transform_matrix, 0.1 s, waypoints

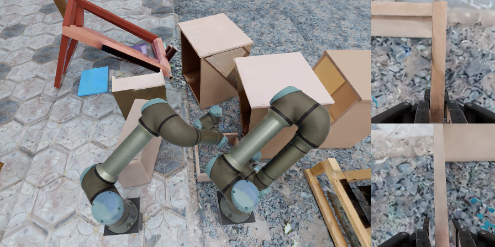R 226 -305 80, 0 34 -94, 100 -3 -1, 33. L 515 -255 75, 0 0 -100, 100 -3 0, 19. Camera -185 -31 1308, 56 -3 -83, -8 -100 -1
right matrix: 0.028 1.000 0.005 0.226 0.938 -0.028 0.344 -0.305 0.344 -0.005 -0.939 0.080; gripper: 0.033
left matrix: 0.027 1.000 0.003 0.515 1.000 -0.027 0.002 -0.255 0.002 0.002 -1.000 0.075; gripper: 0.019

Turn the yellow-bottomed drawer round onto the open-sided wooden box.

right matrix: 0.035 0.999 0.009 0.226 0.937 -0.036 0.347 -0.305 0.347 -0.004 -0.938 0.080; gripper: 0.034
left matrix: 0.026 1.000 0.001 0.515 1.000 -0.026 0.003 -0.255 0.003 0.001 -1.000 0.076; gripper: 0.000
